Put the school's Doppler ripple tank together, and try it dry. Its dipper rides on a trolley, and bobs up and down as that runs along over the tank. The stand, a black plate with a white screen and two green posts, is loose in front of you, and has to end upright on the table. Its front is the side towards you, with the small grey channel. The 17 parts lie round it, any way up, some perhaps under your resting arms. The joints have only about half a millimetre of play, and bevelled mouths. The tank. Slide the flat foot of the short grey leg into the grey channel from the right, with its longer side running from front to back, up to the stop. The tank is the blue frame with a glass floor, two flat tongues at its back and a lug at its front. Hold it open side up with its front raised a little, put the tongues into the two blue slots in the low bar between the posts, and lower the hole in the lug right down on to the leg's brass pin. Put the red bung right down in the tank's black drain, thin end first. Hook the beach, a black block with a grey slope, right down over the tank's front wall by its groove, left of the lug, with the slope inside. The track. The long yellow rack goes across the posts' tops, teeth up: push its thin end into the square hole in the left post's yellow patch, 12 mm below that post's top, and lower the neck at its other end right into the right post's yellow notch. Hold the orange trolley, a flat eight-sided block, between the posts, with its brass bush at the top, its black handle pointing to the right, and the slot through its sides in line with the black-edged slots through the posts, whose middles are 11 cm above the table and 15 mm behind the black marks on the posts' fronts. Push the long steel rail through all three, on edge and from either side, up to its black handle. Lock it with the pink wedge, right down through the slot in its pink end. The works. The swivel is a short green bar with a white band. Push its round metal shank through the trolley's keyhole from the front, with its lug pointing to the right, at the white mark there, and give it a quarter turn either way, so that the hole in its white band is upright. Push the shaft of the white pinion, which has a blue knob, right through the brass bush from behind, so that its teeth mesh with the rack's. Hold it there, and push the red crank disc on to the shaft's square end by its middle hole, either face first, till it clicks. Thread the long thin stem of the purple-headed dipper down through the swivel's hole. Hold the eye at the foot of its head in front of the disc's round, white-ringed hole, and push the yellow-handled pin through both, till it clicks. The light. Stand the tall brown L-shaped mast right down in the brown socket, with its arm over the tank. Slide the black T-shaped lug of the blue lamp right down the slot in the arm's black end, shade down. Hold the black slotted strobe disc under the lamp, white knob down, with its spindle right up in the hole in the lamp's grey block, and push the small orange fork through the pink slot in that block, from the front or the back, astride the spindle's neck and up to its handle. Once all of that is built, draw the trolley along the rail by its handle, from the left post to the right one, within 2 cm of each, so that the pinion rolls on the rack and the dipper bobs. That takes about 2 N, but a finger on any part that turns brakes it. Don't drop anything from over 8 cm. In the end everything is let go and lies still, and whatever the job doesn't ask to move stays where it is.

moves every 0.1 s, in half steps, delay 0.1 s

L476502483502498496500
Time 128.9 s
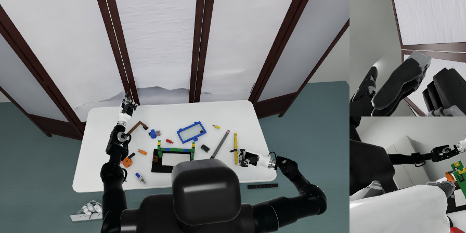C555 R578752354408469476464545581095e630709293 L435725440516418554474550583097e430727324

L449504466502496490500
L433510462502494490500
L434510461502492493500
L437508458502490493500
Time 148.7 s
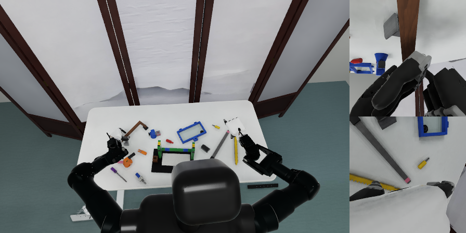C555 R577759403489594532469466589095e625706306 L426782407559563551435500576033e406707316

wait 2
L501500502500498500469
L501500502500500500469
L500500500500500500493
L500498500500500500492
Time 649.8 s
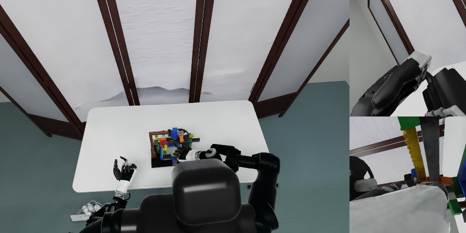C555 R500759383439485578472596497022e599712330 L425757357441466573558546568025e399732255

R496502495
R497500497
hold
hold
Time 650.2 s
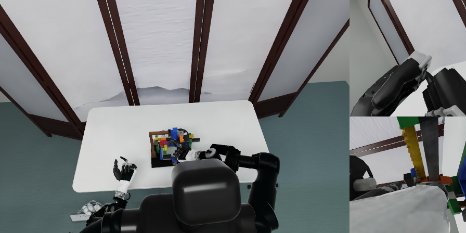C555 R499759383439485577472596497022e598712330 L425757356441466573557546568025e399732255

hold
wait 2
R495500507
R492498512
R489496514
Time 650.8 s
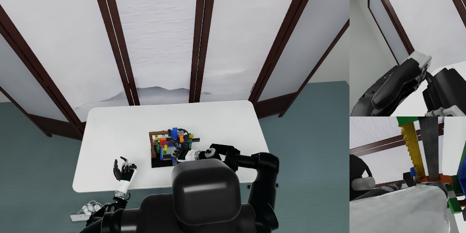C555 R498759384438485577472596496022e598712330 L425757356441466573557546568025e399732255

R489498512
R492498509
R495498509
R493498511
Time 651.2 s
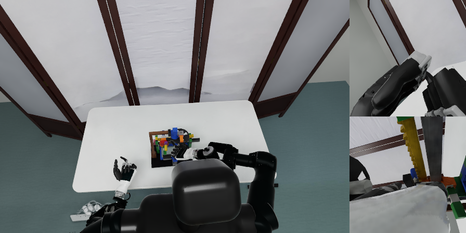C555 R496759386438485577472596496022e596712331 L425757356441466573557546568025e399732255

R492498512
R495498509
R498500507
hold
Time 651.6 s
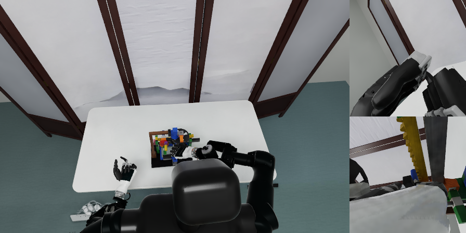C555 R495758387438485577472596496022e594712332 L425757356441466573557546568025e399732255

hold
hold
hold
R501500502500500500474
R500500500500500500474
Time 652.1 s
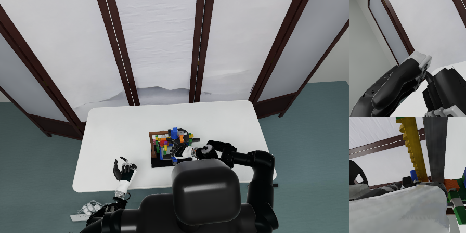C555 R495758388438485577472596496019e594712332 L425757356441466573557546568025e399732255

R500498500500500500489
R500498500500500500489
R500498500500500500489
hold
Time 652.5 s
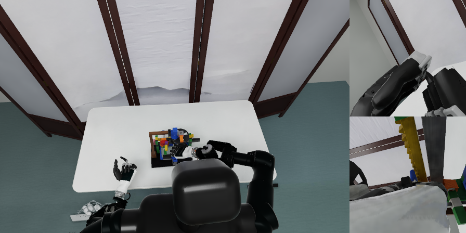C555 R495759388438486577473596496015e594712332 L425757356441466573557546568025e399732255

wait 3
R511498501
R523498502
R528500503
R528500503
R530500502
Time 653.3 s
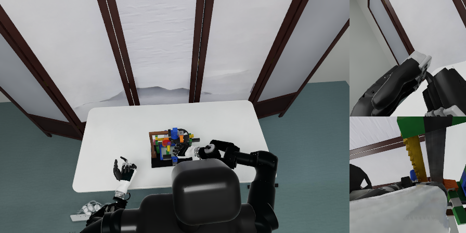C555 R499759388438486577473596496015e597711331 L425757356441466573557546568025e399732255

R531500503
R529500504
R528500503
R528500503
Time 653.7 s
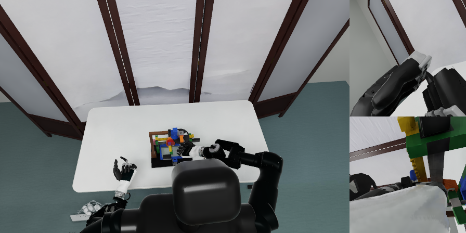C555 R505759388438486577473596496015e601710329 L425757356441466573557546568025e399732255

R525500503
R520500502
R511500501
R510500502
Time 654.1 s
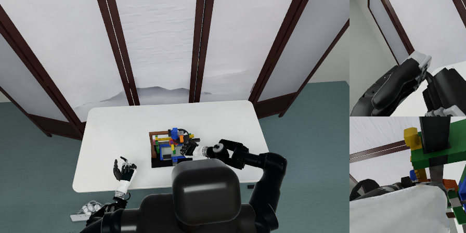C555 R509759389438486577473596496015e604709328 L425757356441466573557546568025e399732255

R513500503
R515500503
R515500503
R511500501
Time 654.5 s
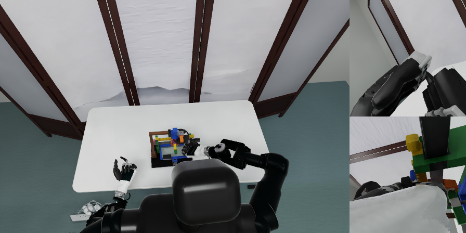C555 R511759389438486577473596496015e605708327 L425757356441466573557546568025e399732255

R507500502
hold
hold
hold
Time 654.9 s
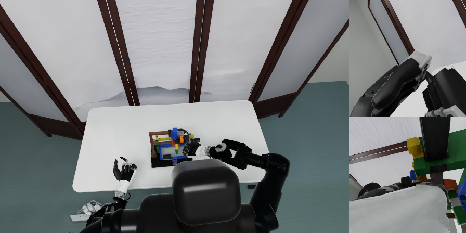C555 R512758389438486577473596496015e606708327 L425757356441466573557546568025e399732255

hold
hold
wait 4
R500500500500500500516
R500500500500500500516
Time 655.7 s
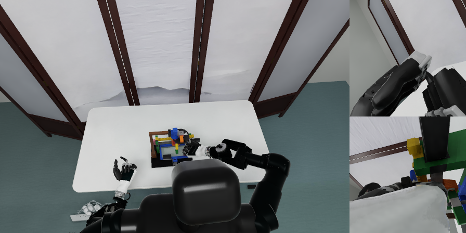C555 R512759389438486577472596496015e606708327 L425757356441466573557546568025e399732255

R500500500500500500510
hold
hold
hold
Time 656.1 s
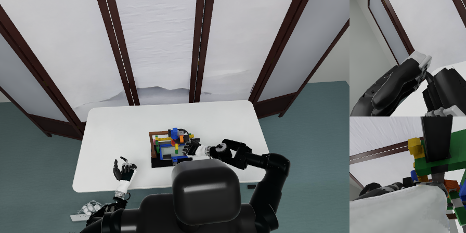C555 R512758389438485577472596496020e607708326 L425757356441466573557546568025e399732255

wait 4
R513502484
R523506468
R547508454510494490500
R564506448519490482500
R566492461532484476500
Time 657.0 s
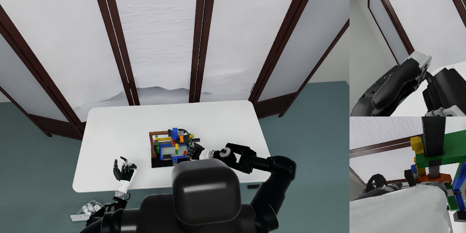C555 R518759382434484574477597501020e612705322 L425757356441466573557546568025e399732255

R561482471542478469500
R549474481545474466500
R539470484547472466500
R525472487545472466500
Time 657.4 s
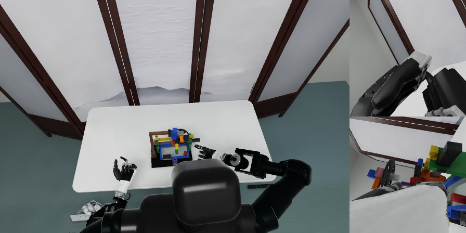C555 R529756375418482554498596529020e619698316 L425757356441466573557546568025e399732255

R518476490543472467500
R509480495545468466500
R504484499543468465500
R499486508542470463500
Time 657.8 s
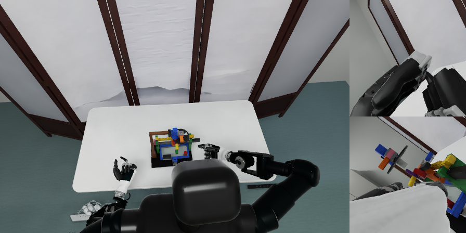C555 R532752373405491528510580560020e621691314 L425757356441466573557546568025e399732255

R496490514542472463500
R488494520542470463500
R483498524542470463500
R478500531543472465500
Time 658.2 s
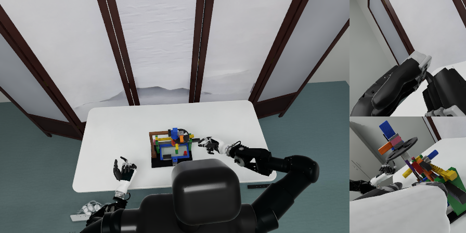C555 R531751376401514508514553584020e618687316 L425757356441466573557546568025e399732255

R473502533542472463500
R464504535545470463500
R457502535546470465500e455500539
R449508529542474469500e452506539
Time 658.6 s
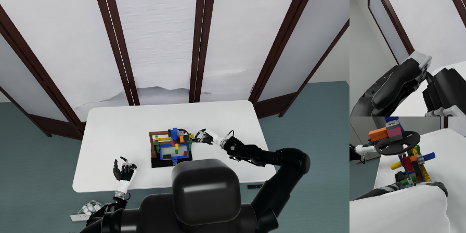C555 R527752384409540497505518598021e610685323 L425757356441466573557546568025e399732255

R444514523537476472500
R452516508522484482500
R464512501508492494500
R479512496
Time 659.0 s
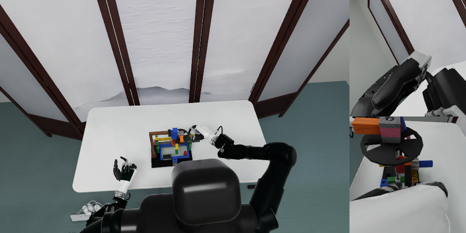C555 R518753388417555496493496600021e602686330 L425757356441466573557546568025e399732255

R486512499
R493510498e501516502
R497506497e504514499
R505510496
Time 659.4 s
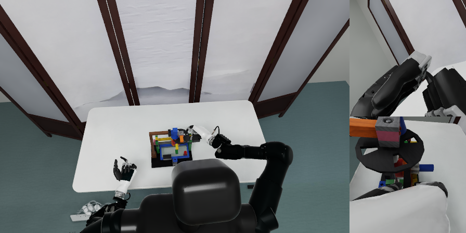C555 R515754389417556495491495600021e600687331 L425757356441466573557546568025e399732255

R503506497
R500504497
R500504497
R500504497
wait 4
R494504499
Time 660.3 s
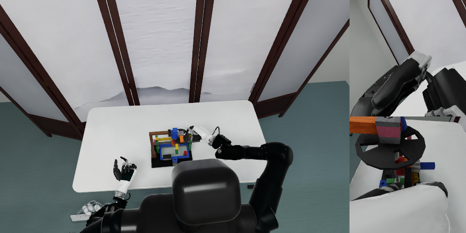C555 R515755388417556495492496600021e600688331 L425757356441466573557546568025e399732255

R490506500
R486508499
R486508499503500500500
R489506499
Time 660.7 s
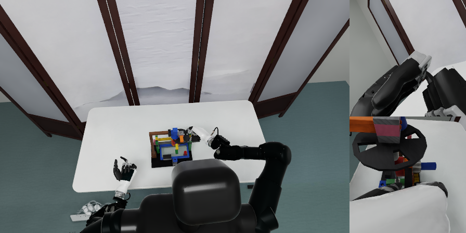C555 R514756388417556496492496600021e599689332 L425757356441466573557546568025e399732255

R492508499e501520502
R490506500e503522500
R492512499
R490508500
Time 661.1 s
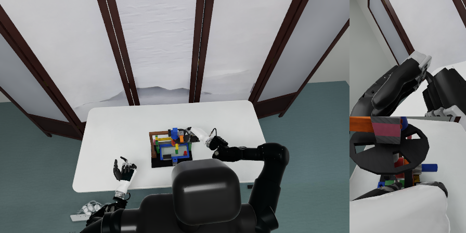C555 R512758388417556496492495600021e599692332 L425757356441466573557546568025e399732255

R493500501
R496498501
R497498503
R497498500
R498496501
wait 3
R500500500500500500476
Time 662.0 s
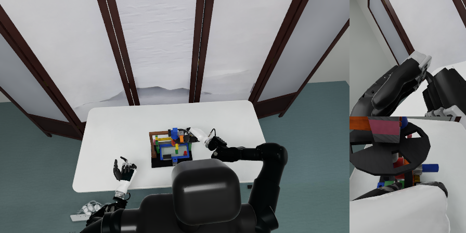C555 R511758388417556496492495600021e598693333 L425757356441466573557546568025e399732255

R500500500500500500476
R499500498500500500490
R499500498500500500490
R499500498500500500490
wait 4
R508500501
R517500502
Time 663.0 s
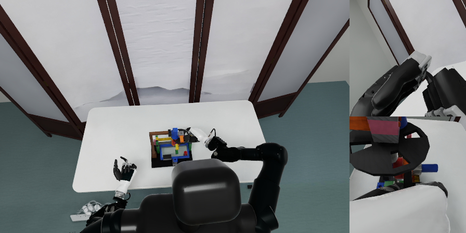C555 R511758388417556496492495600014e598693332 L425757356441466573557546568026e399732255

R524500501
R528500506
R529500507
R530500509e527512486
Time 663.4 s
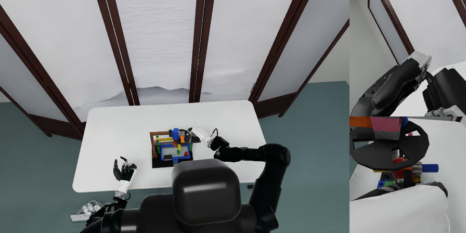C555 R514758387417556495491495599014e601692331 L425757356441466573557546568026e399732255

R529500507e526514484
R529502507
R522500508
R519500508
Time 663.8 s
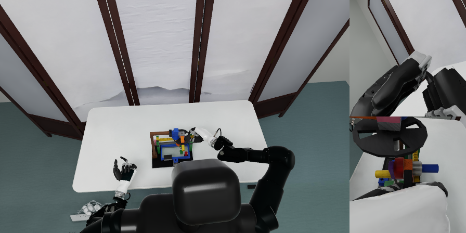C555 R518758388417556495491495599014e605694329 L425757356441466573557546568026e399732255

R521500506
R521500506
R518500506
R512500506
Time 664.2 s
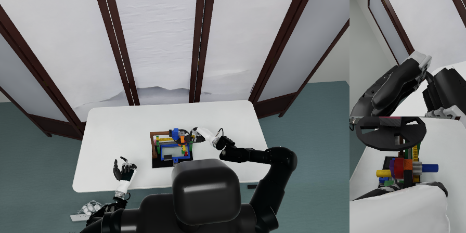C555 R521758388417556495491496599014e606693328 L425757356441466573557546568026e399732255

R508500506e508508494
R507500505e506508495
R507500505
R507500505
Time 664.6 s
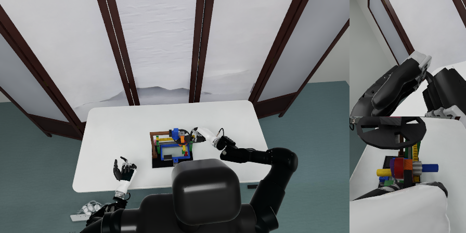C555 R521758388417556495491495599014e607694327 L425757356441466573557546568026e399732255

R504500505
R504500505
R504500505
R503500503
